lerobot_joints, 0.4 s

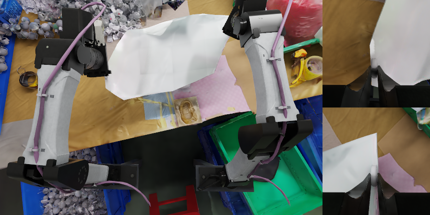R joints 5 117 119 -52 16 25, 514 -221 217, 65 -23 -73, -42 -90 -9, 9. L joints -4 98 102 -71 -3 -7, 361 213 213, 39 3 -92, 6 -100 -1, 9. Camera 116 -3 780, 21 4 -98, 1 -100 -4
{"right_j1.pos": 4.6, "right_j2.pos": 116.5, "right_j3.pos": 118.8, "right_j4.pos": -51.5, "right_j5.pos": 16.2, "right_j6.pos": 25.4, "right_grip.pos": 11, "left_j1.pos": -3.9, "left_j2.pos": 98.3, "left_j3.pos": 102.2, "left_j4.pos": -70.8, "left_j5.pos": -3.5, "left_j6.pos": -6.6, "left_grip.pos": 10}

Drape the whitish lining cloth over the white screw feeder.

{"right_j1.pos": 3.6, "right_j2.pos": 119.4, "right_j3.pos": 112.7, "right_j4.pos": -48.8, "right_j5.pos": 13.3, "right_j6.pos": 26.7, "right_grip.pos": 0, "left_j1.pos": -2.5, "left_j2.pos": 94.9, "left_j3.pos": 84.9, "left_j4.pos": -56.7, "left_j5.pos": -0.2, "left_j6.pos": -6.8, "left_grip.pos": 0}
